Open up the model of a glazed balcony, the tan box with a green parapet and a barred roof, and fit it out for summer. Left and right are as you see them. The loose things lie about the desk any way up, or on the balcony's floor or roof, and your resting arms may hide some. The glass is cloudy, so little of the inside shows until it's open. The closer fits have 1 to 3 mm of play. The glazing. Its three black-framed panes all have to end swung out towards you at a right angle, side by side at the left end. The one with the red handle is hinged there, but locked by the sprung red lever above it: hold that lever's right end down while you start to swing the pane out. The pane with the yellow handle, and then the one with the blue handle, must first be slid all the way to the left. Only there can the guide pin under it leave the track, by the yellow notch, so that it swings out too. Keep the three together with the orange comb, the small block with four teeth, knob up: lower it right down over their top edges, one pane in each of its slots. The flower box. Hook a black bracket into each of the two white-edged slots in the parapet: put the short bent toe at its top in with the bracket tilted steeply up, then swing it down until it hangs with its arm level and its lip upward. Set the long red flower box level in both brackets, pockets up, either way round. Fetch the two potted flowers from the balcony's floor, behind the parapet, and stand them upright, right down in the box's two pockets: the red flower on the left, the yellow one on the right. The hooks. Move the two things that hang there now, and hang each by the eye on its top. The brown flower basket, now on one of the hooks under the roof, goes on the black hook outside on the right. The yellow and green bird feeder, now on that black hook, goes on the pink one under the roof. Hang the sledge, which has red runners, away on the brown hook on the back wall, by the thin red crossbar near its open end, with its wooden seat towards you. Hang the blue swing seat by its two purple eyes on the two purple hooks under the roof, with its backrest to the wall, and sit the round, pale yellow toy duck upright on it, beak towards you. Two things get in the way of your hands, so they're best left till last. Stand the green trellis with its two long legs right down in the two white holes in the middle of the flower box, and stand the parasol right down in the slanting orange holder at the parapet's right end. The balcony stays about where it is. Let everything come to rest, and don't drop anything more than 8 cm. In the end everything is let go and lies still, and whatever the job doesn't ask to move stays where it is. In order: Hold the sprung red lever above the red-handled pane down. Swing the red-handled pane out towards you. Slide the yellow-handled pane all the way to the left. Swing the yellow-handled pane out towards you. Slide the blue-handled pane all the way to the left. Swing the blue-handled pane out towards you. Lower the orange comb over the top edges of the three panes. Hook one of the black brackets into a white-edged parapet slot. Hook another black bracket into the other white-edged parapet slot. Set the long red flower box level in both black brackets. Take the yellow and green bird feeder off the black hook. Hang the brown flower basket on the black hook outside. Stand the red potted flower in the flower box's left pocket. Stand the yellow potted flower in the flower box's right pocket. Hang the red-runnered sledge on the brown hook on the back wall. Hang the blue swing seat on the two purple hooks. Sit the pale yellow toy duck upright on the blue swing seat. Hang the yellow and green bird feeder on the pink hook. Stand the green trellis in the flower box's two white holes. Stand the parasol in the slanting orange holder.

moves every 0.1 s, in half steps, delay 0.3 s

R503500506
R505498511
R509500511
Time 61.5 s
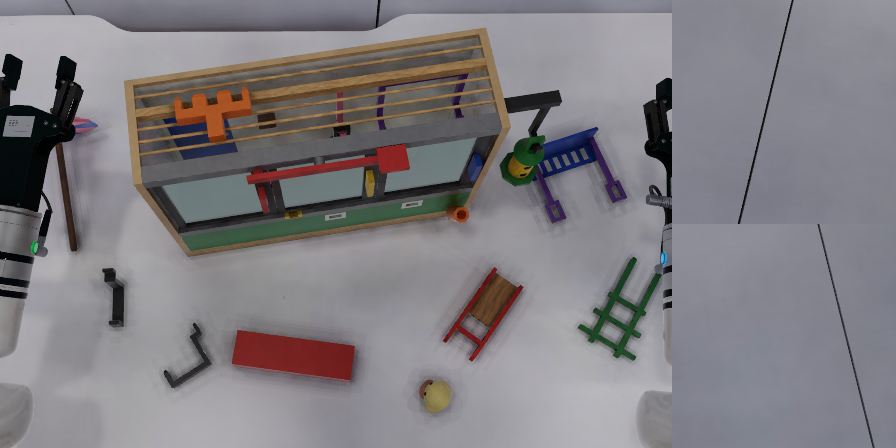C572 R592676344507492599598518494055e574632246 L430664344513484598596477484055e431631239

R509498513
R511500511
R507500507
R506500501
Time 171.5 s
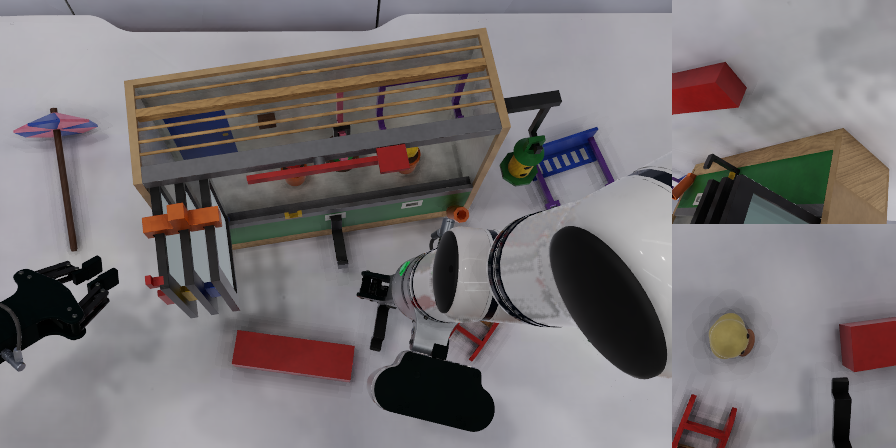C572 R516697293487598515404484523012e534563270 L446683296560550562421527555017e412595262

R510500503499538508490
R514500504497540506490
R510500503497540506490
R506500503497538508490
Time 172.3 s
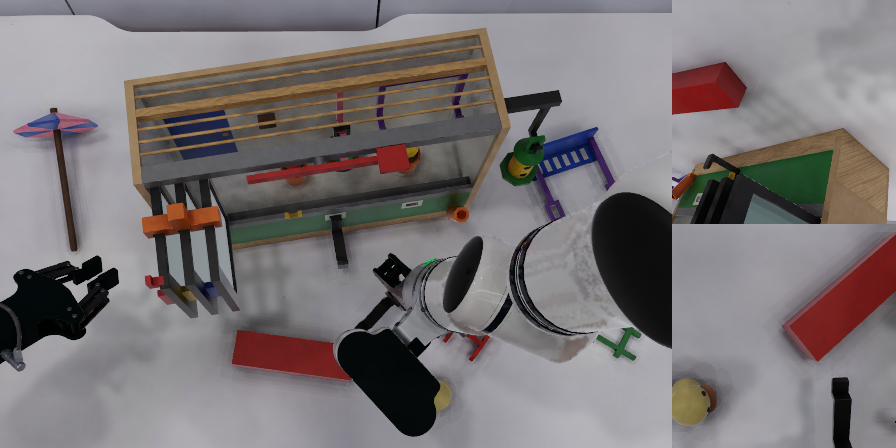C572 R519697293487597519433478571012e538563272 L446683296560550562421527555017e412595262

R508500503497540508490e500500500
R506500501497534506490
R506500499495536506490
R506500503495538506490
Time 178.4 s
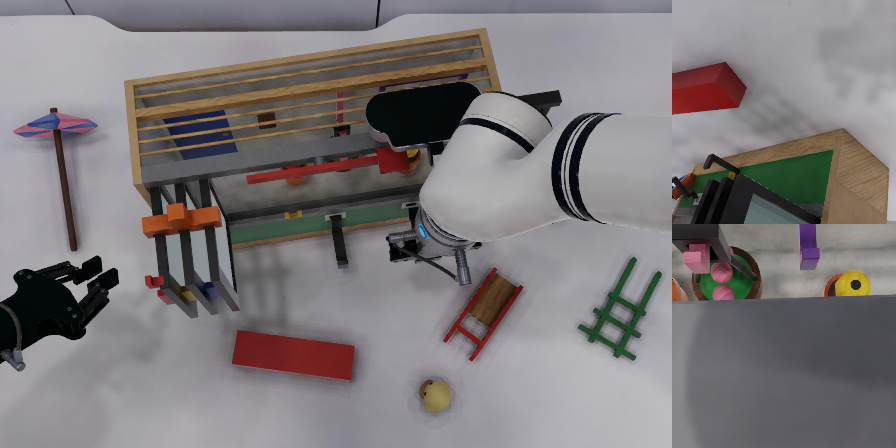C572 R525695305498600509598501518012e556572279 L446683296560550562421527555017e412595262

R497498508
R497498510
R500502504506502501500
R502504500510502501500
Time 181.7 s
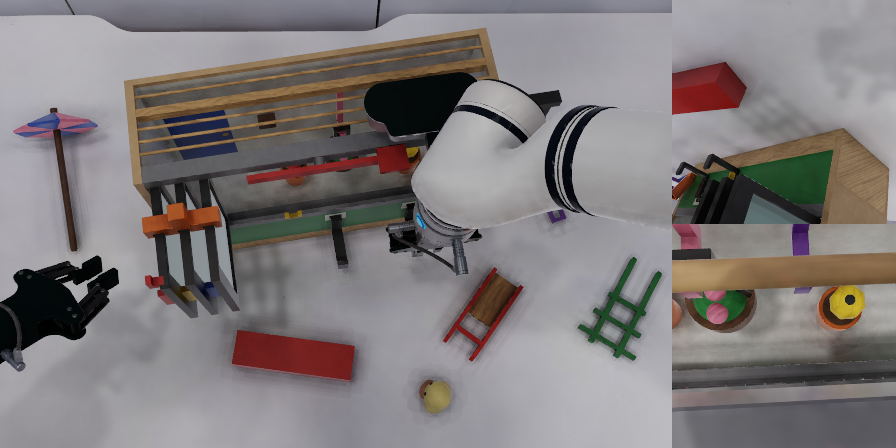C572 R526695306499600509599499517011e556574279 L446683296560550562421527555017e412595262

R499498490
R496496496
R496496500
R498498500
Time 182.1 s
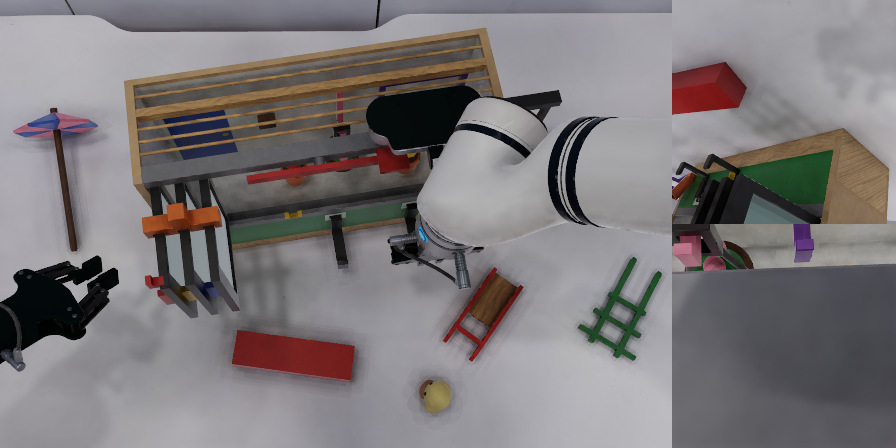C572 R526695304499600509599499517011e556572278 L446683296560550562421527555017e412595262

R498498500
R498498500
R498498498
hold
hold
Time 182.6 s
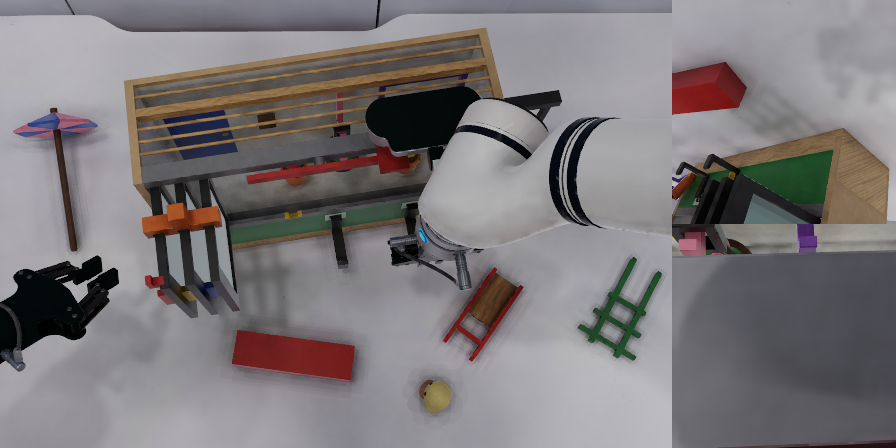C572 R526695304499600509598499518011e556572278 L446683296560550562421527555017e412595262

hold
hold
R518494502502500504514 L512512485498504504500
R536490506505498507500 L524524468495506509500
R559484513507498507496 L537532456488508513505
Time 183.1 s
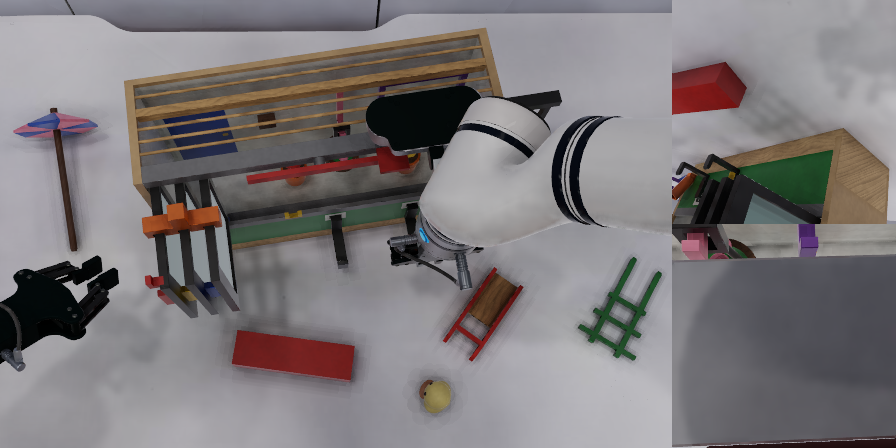C572 R526695303499600509598500518011e557572279 L446683296560550562421527555017e413595262

R559480513509498511495 L546532453487510513505
R563480513509500511495 L545528455487512513500
R565478513509498511495 L549526455486512515508
R569478516509498511495 L553522458486512519507
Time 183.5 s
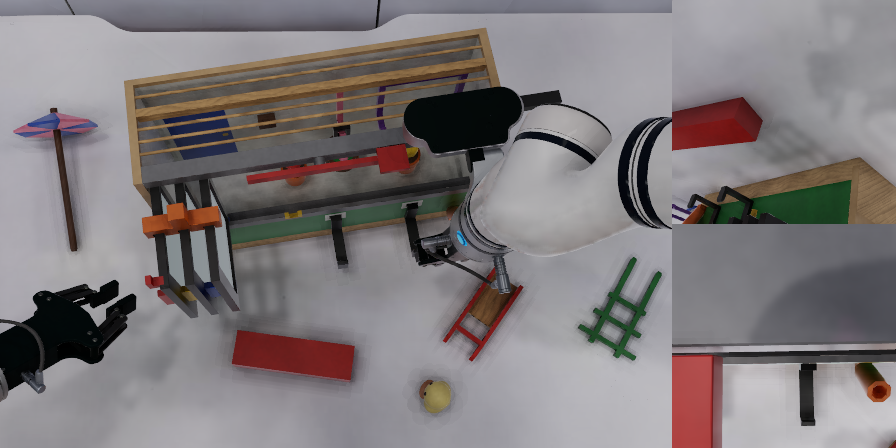C572 R533693304494599512598504520018e565568278 L450688289559557557422524557020e416594264

R573480514509500511500 L555520462484512516505
R573480512509500511500 L558516466484514518507
R575478512509500511500 L560512469486516521506
R567482512507502509500 L553506474490514517500
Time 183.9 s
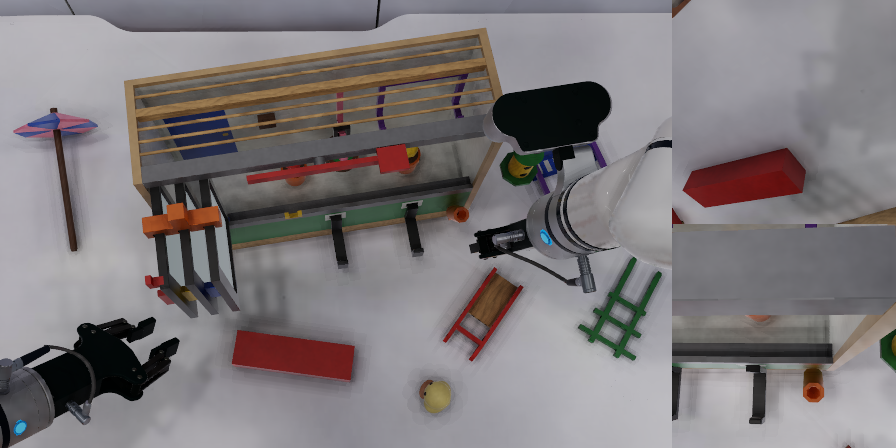C572 R546689306485597517597510524012e580563275 L460693280556569546424521561028e425591269

R562488507505504507500 L555504480490518521506
R554490504503502506500 L564506483487522525506
R540496499e548514469 L573498492491528527509
R527502497500506500500e522508484 L565498497493528529506
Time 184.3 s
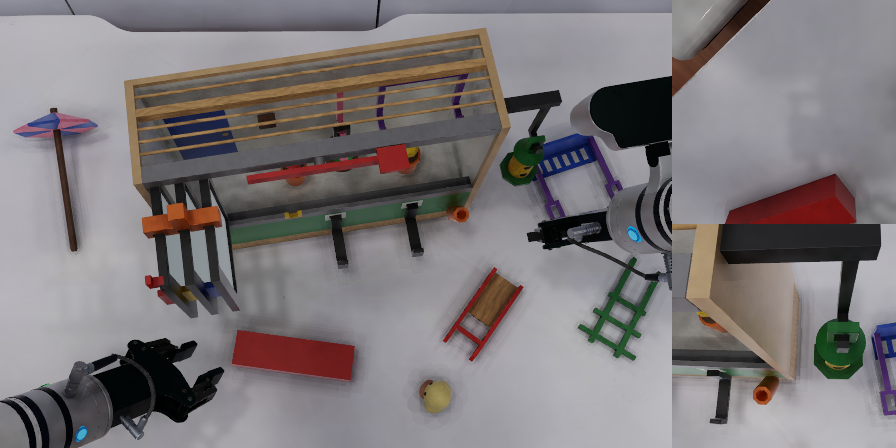C572 R557685309478595522595516527012e596563268 L470696274549580533427517566035e440585274

R509504495 L558496503495530530508
L553494508495530528505
L549494512497530528507
L545494515499532528500e559456462
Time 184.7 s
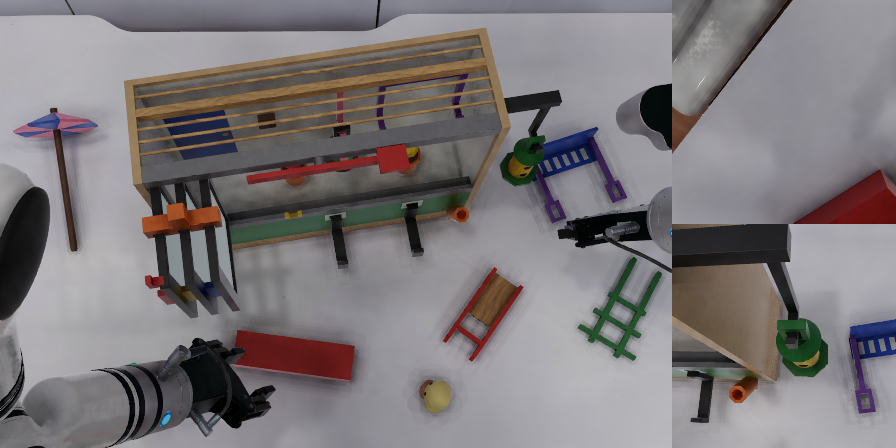C572 R563684309476594524595518526012e604564263 L482696272537591519436510577045e463572273

L539496512499534526505
L535498514497534524500
L529502513497530524500
L524504517499528524500
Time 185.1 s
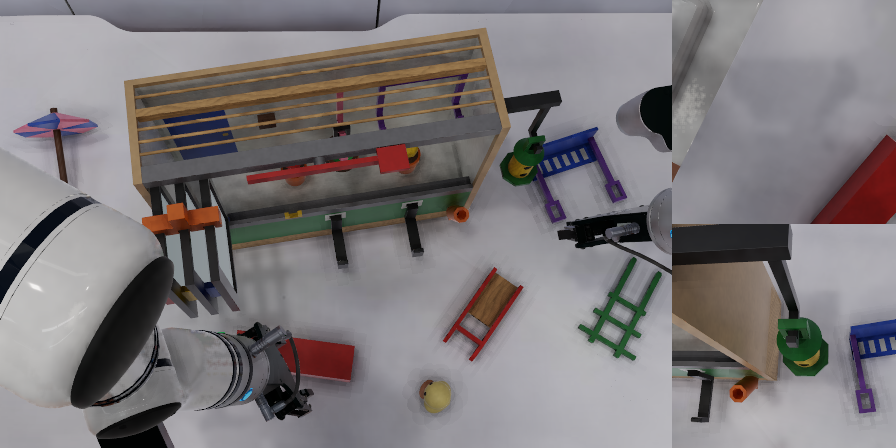C572 R563684309476594524595518526012e604564263 L492696273522597510453502588052e477562267

L519508510497530524500
L517512506495530524500
L513518506493530523500
L512522501493530523500
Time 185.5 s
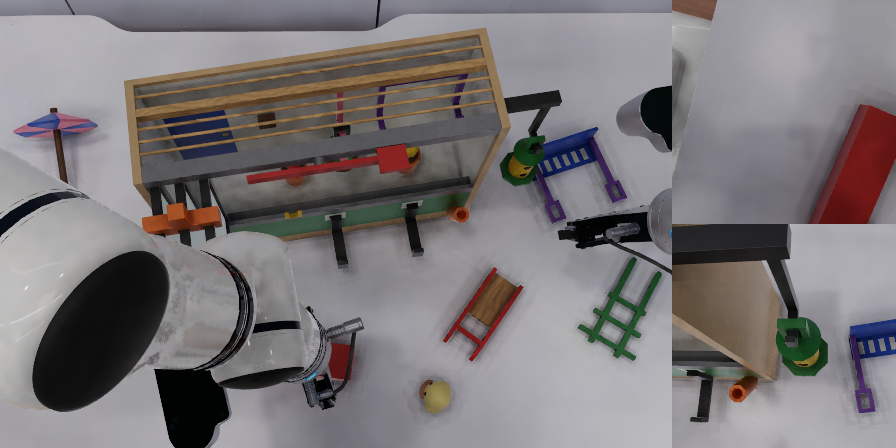C572 R563684309476594524595518526012e604564263 L499696276507600505474497597054e477563267

L506528497494526521500
L503530492494524517500
L501524492497518512500
L497520492497510506500
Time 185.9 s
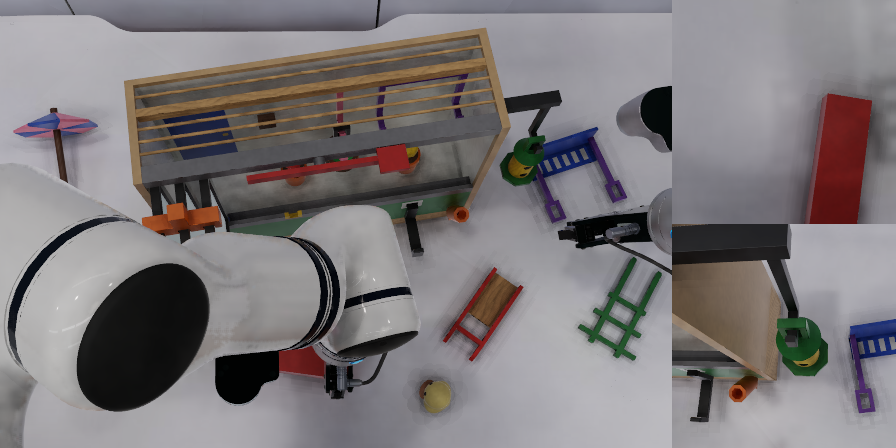C572 R563684309476594524595518526012e604564263 L502699279492600502497497600054e479572267

L496518496500506504500
L496516498500504504500
L496516498500506504500
L494516497
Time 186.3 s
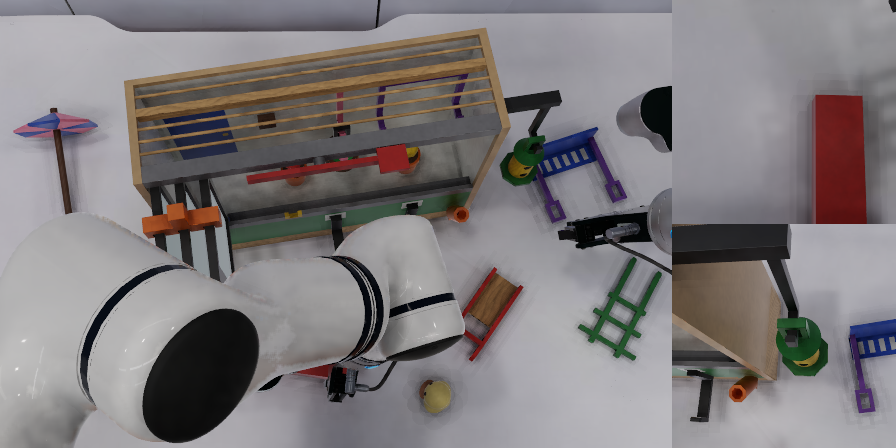C572 R563684309476594524595518526012e604564263 L502703278485599502508500600054e483580264

L494514497500504502500
L498508500
hold
hold
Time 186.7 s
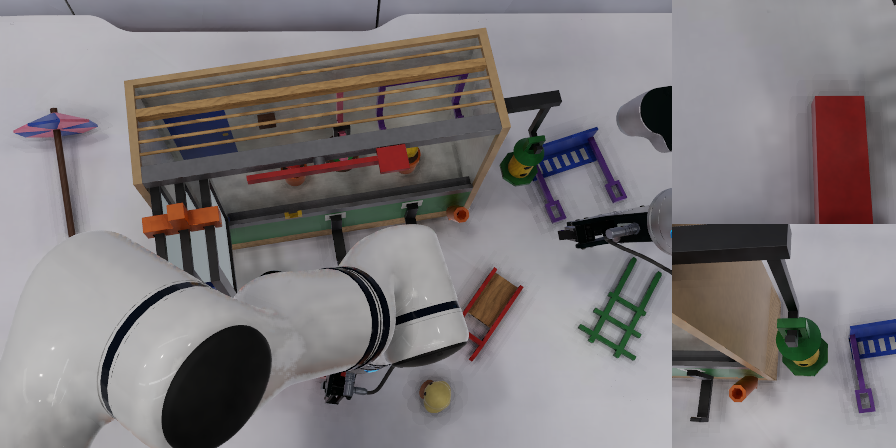C572 R563684309476594524595518526012e604564263 L501706278483599502511500599054e484583263

hold
Le479516512
Le457534521
L496502504
L496502504
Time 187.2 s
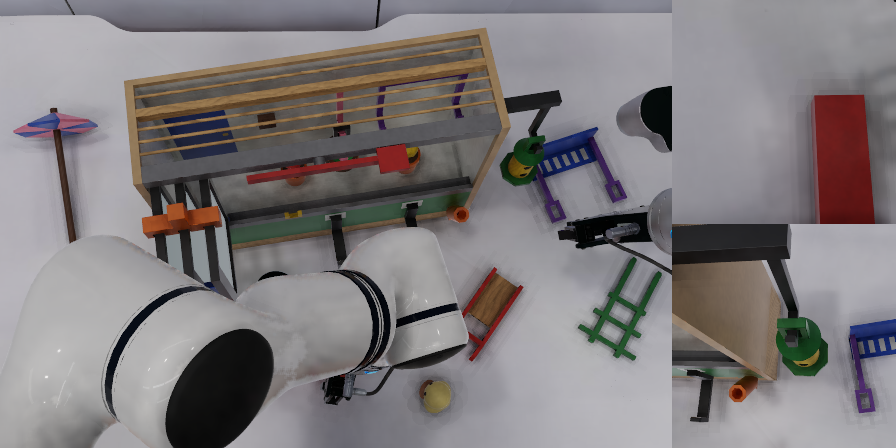C572 R563684309476594524595518526012e604564263 L501707277483599502512500599054e484584263

L498500496
L505498492
L500500496
hold
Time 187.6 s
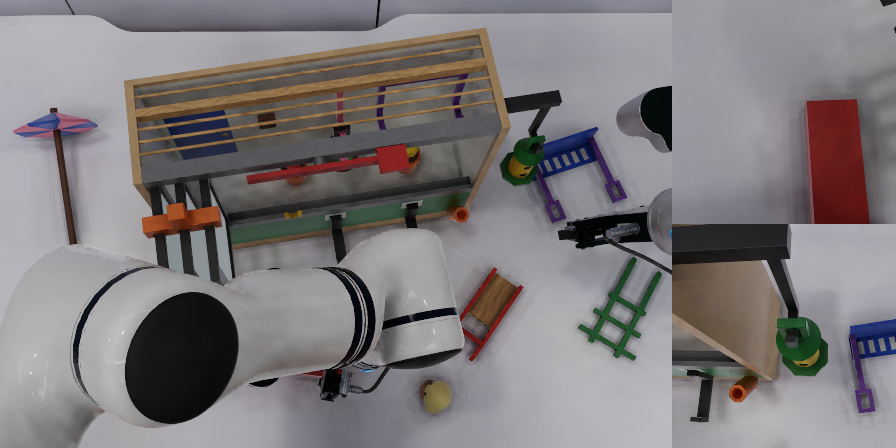C572 R563684309476594524595518526012e604564263 L501707278482598503514499599054e480587265

hold
hold
hold
hold
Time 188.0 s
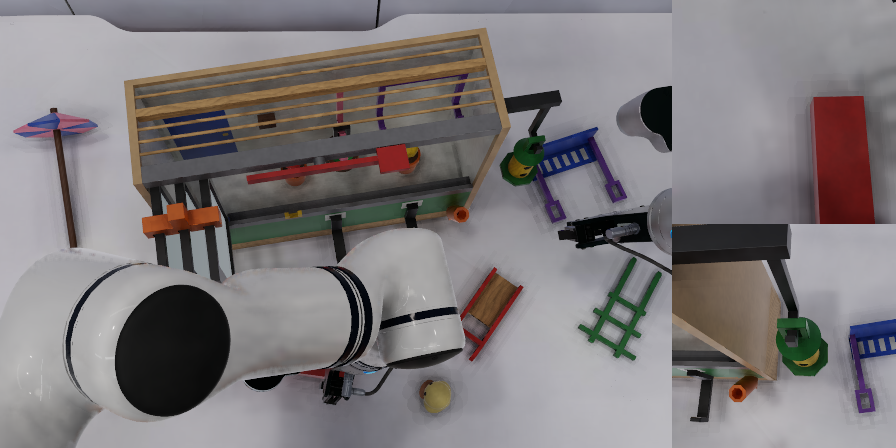C572 R563684309476594524595518526012e604564263 L501707278483598502513500599054e479588266

L500502500
L500504500
L500508500
L500510498
L498514498
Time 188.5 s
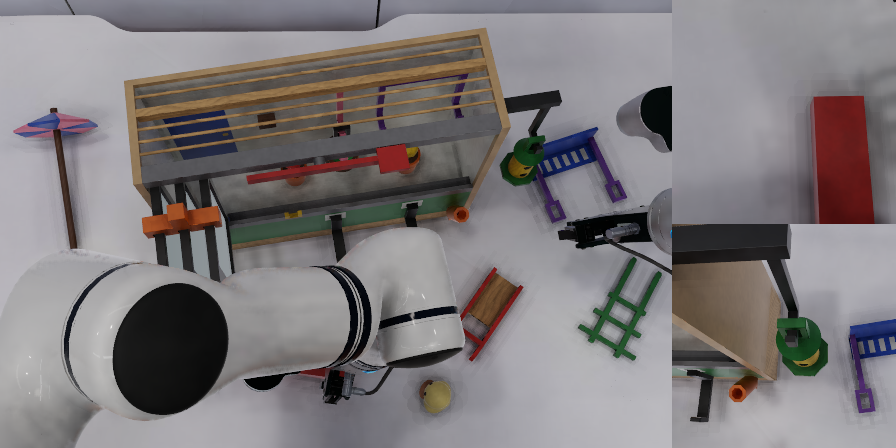C572 R563684309476594524595518526012e604564263 L501707278483598502512500599054e479588266

L496514498
L496516498
L496516500
L498516500
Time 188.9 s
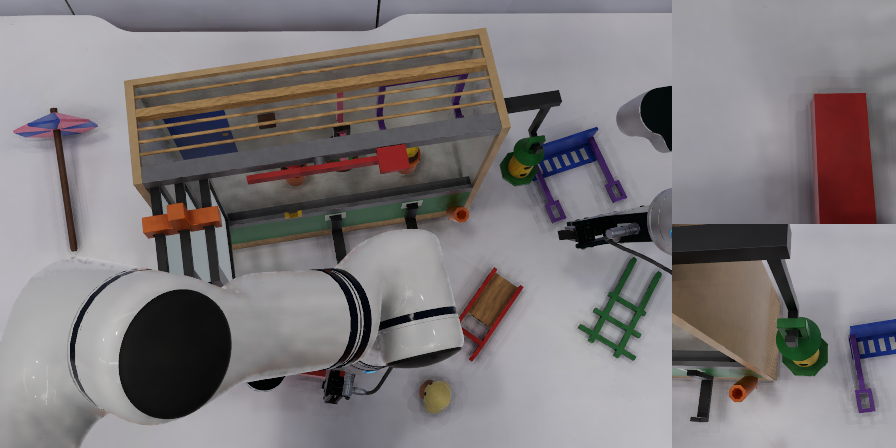C572 R563684309476594524595518526012e604564263 L501709278483599502512500599054e479590265

L498516498
L498510498
L498504498
L500502500500500500472
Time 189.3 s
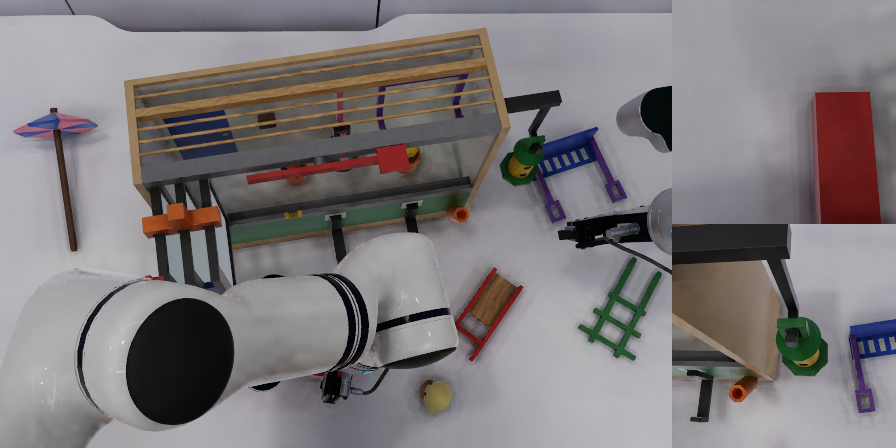C572 R563684309476594524595518526012e604564263 L501712278483599502512500599054e479592265

L500502498500500500472
L498502498500502500481
L498502498500502500489
L498502498500500500489
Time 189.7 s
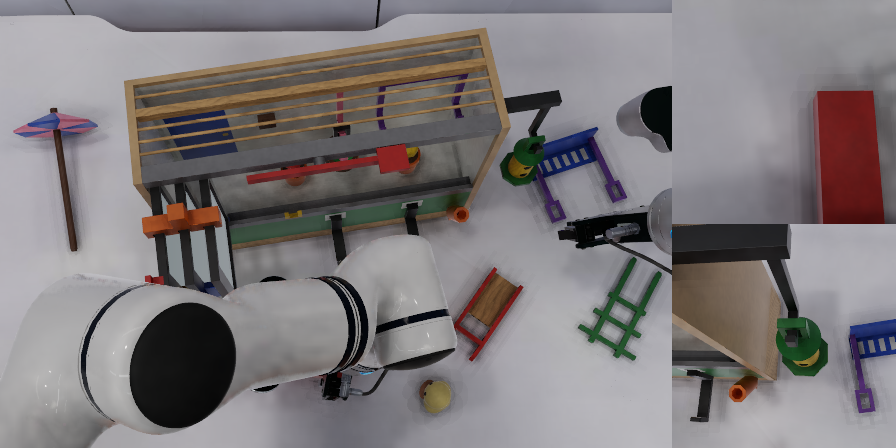C572 R563684309476594524595518526012e604564263 L500712278483599502512500599041e479593264

L500500498500500500489
hold
hold
L500488498
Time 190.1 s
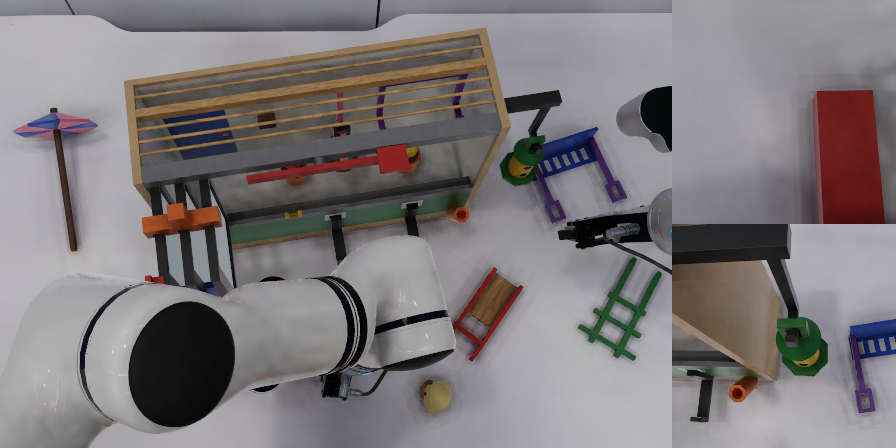C572 R563684309476594524595518526012e604564263 L500712278483599502512500599038e479593264

L500476500
L500462504
L502456504
L501470506
L501488506
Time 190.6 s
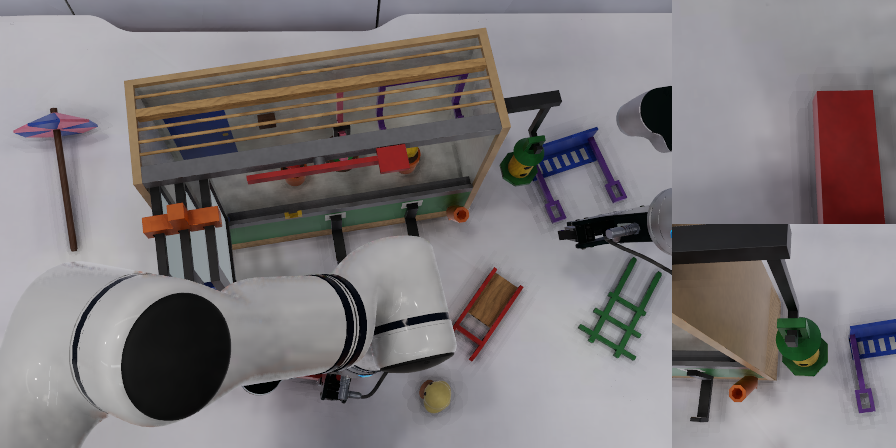C572 R563684309476594524595518526012e604564263 L500710277483599502512500599038e479590265

hold
hold
hold
L496478500498498498490
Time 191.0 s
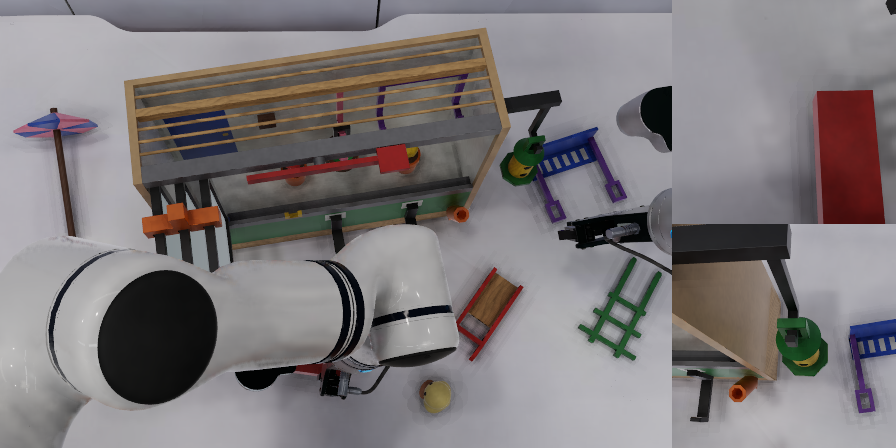C572 R563684309476594524595518526012e604564263 L500705278483599502512500599038e477585267

L490456497499496494490
L482442500500492480490
L476436499501492470490
L469444505502490466490
L475454503500490462490
L478466500498490462490
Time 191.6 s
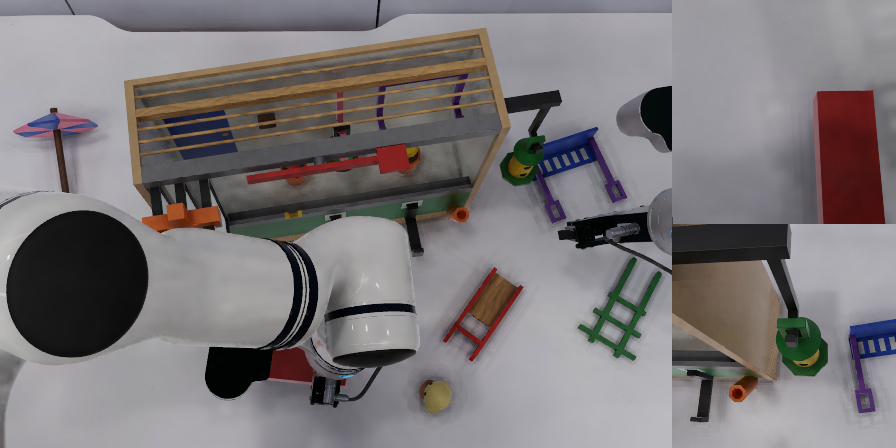C572 R563684309476594524595518526012e604564263 L498697275492600500509501600038e469576271

L480472500498490462490
L486480498498490462490
L486484498498490462490
L490490497498492462490
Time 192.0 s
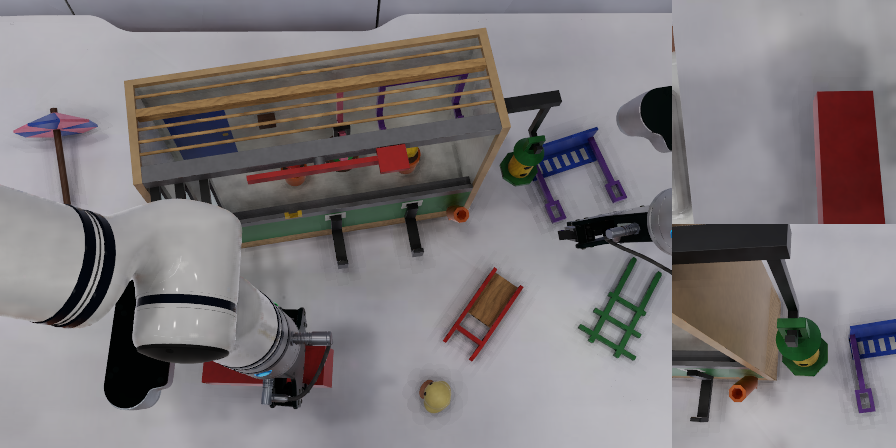C572 R563684309476594524595518526012e604564263 L494689274518598500503500600038e448565274

L490494497500490462490
L496498496500490462490
L497502494500490462490e455534485
L504500496502492462490
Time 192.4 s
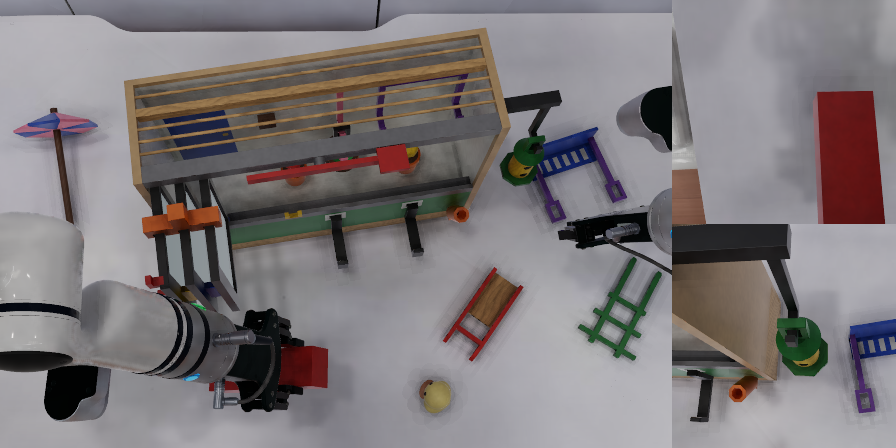C572 R563684309476594524595518526012e604564263 L492686273544590500499500600038e429566272

L507500495504492462490
L503502492504492464490
L503502490504490464490
L503498490504488462490
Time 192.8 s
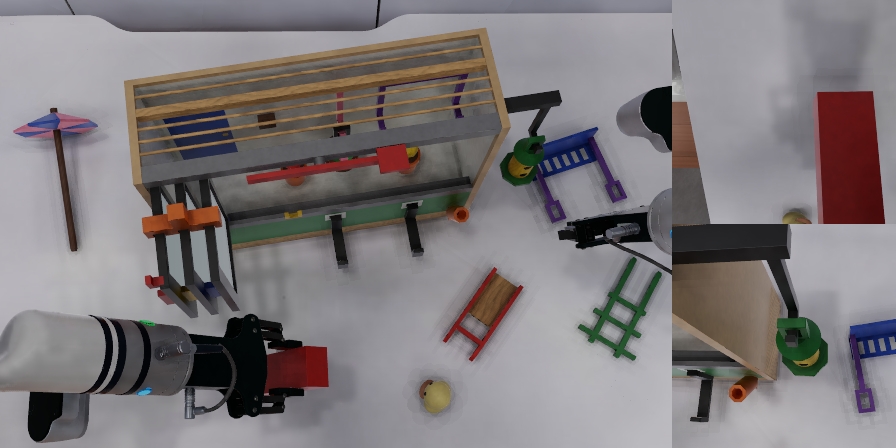C572 R563684309476594524595518526012e604564263 L493686272566575505493499600038e418574268

L503498488504488462490
L501498488504490462490
L502494486504490462490
L500494486504490464490
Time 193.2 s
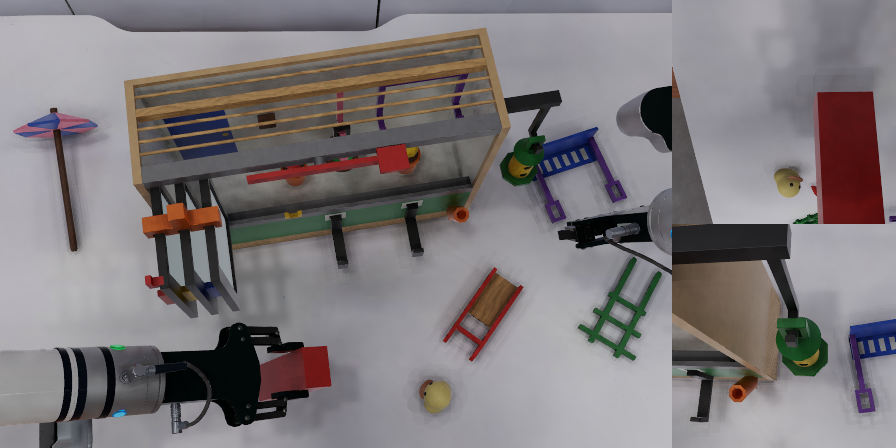C572 R563684309476594524595518526012e604564263 L494685272583555513486498599038e410588262

L500496486502490464490
L499508488504490468490
L502518486503492474490
L505512489502496486490
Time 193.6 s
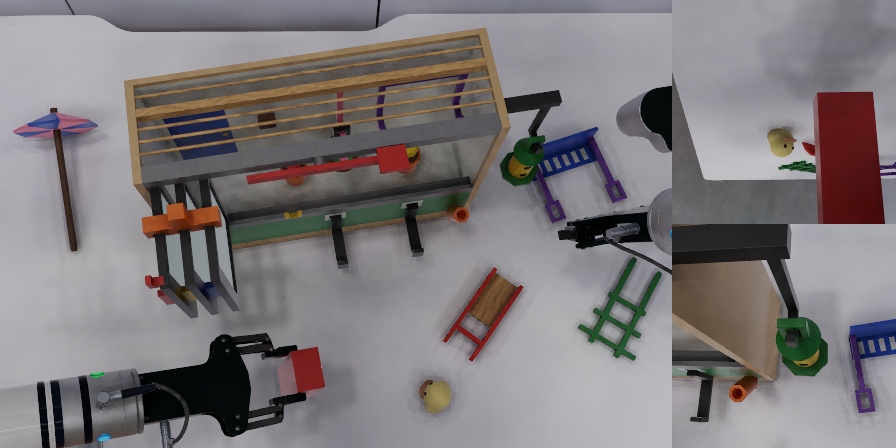C572 R563684309476594524595518526012e604564263 L493684271593532521478498598038e408605253

L507510491
L502512498
L500514498
L502512496
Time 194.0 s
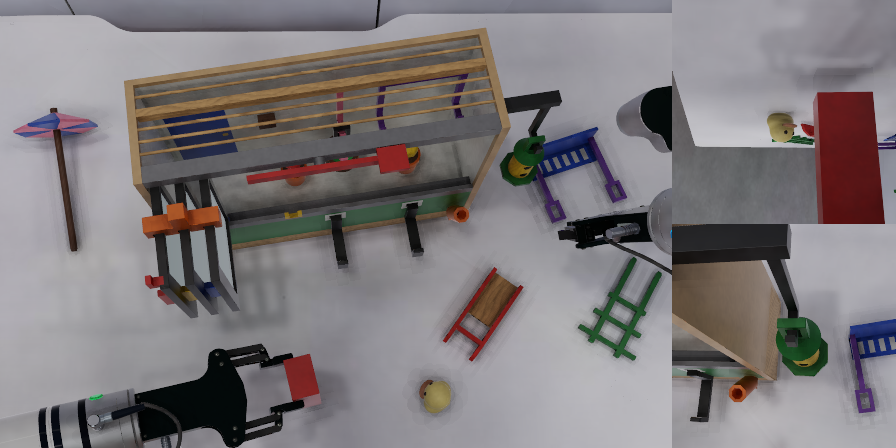C572 R563684309476594524595518526012e604564263 L493686270595518526474500597038e412618244

L502510496
L502510496
L502510496
L502506498
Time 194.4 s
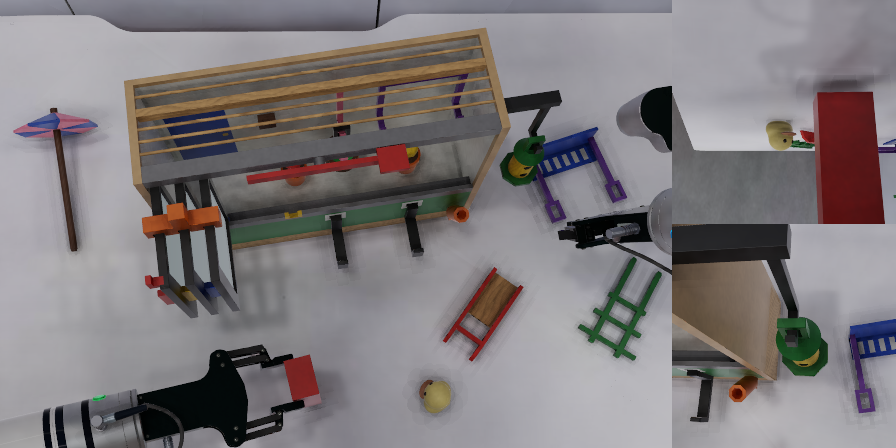C572 R563684309476594524595518526012e604564263 L493689270595518526474500596038e414621243

hold
hold
hold
R489500493501504506500 L500502498500500500517
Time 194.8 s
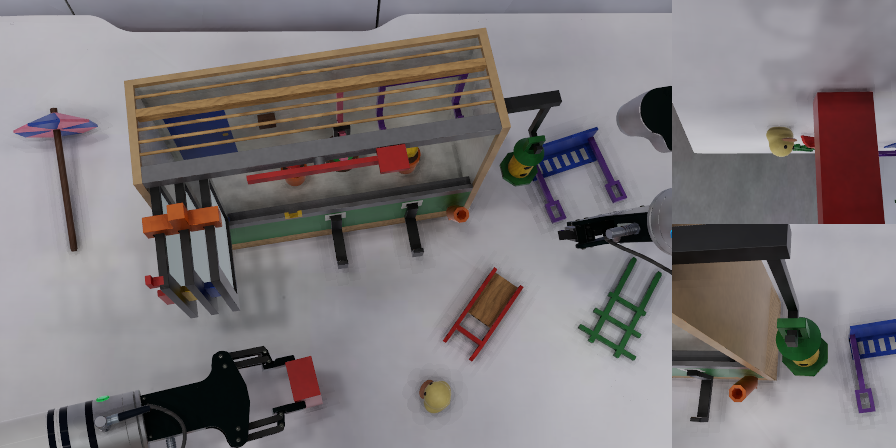C572 R563684309476594524595518526012e604564263 L493690270595518526474500596038e416623242

R480500484502506514500 L500504498500500500517
R467502468505508523500 L500502498500500500514
R464504460507514529500
R455502455506512533500 L492500497
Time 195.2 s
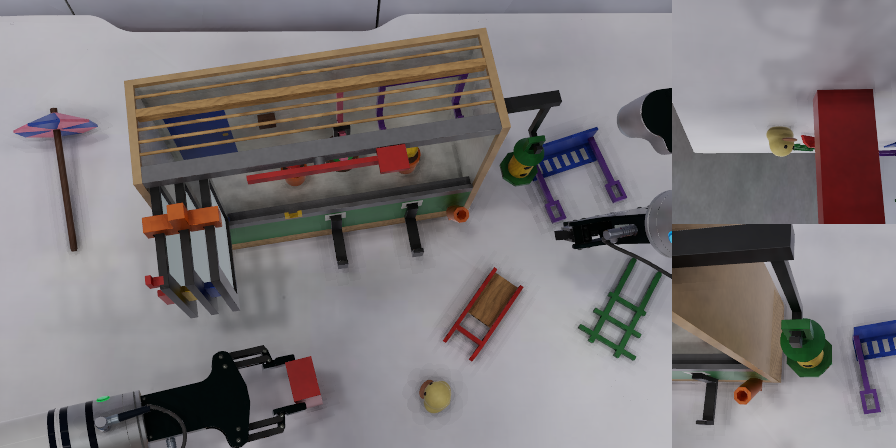C572 R561684308473593525595521525012e605565263 L493690270595518526474500596046e416623241

R453500456506514535500 L486500496
R457506449502514534500 L476498495
R454506446502512536500 L470496495
R459512439500510536500 L452494499497498506500
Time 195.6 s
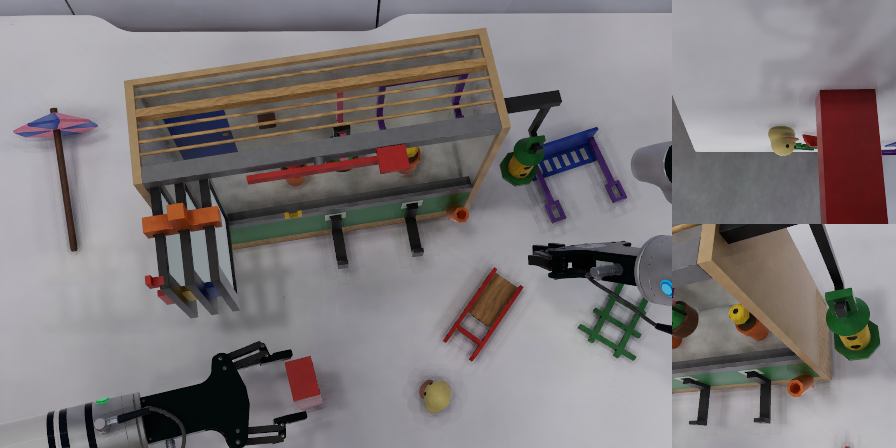C572 R552683301456584533590539520012e611569257 L492690269595518526474500597054e416623241

R457514435498508536500e508548487 L435492505493498509500
R451498456502502532505e498542496 L424490514492498515500
R455496469501504530505 L423490520492498517500
R466502466501502526500 L423490522492498517500
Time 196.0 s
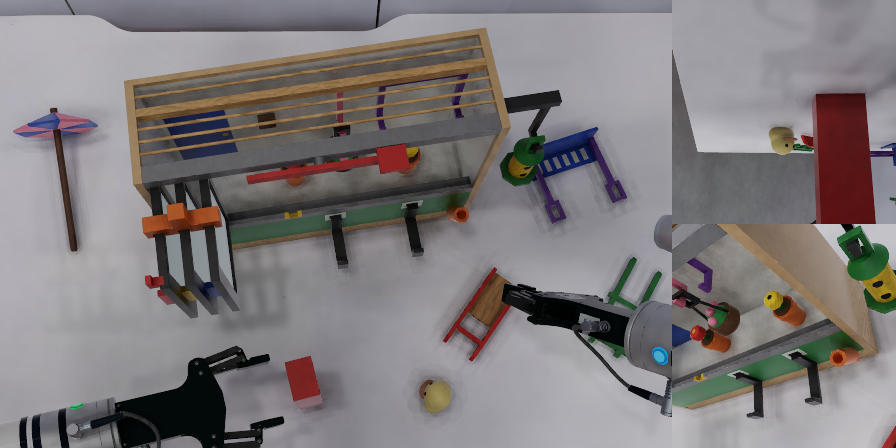C572 R544685291440571538579560512012e619580248 L486689268595520526473502596054e412620241

R466502464499502526500 L425490526492498517500
R464500464497502526500 L426488528492498515500
R464500466497502526500 L428488532494498515500
R476502477498502516500 L455492521497498510500
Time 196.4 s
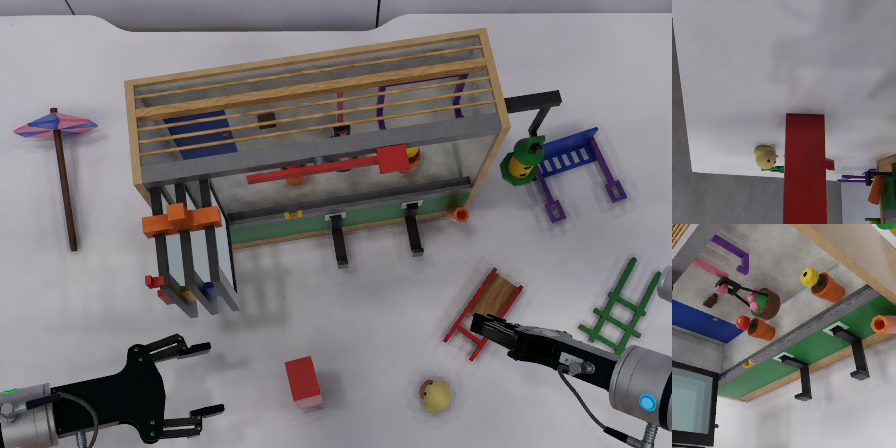C572 R537684284428557541565575511016e618588247 L471687271592531525472505596054e404610245

R477502475498500518500 L455492523497498510500
R471500469497500524500 L445490528492498513500
R466502464497500524500 L438488535494500515500
R456500459497500530500 L446490534497500512500
